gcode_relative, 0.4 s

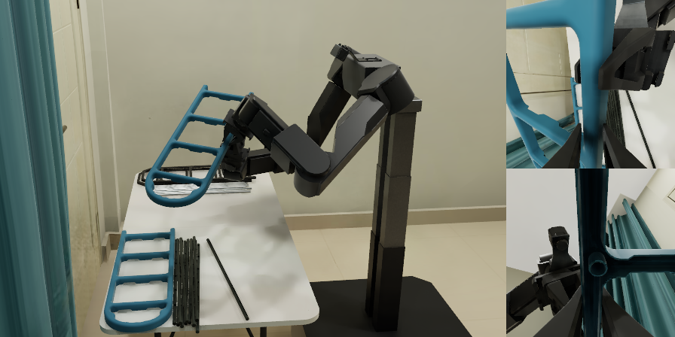R 447 24 398, 5 35 93, 93 -37 9, 16. L 464 79 388, 44 -49 -75, -82 13 -56, 21. Camera 560 1785 917, -10 -93 -34, -99 10 0

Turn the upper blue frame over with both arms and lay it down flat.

T1 G91 G1 X-2.9 Y0.3 Z8.2 A-5.7 B2.3 C1.7 S0.0
T2 G91 G1 X-4.8 Y-1.4 Z0.0 A-5.5 B2.6 C1.3 S0.0
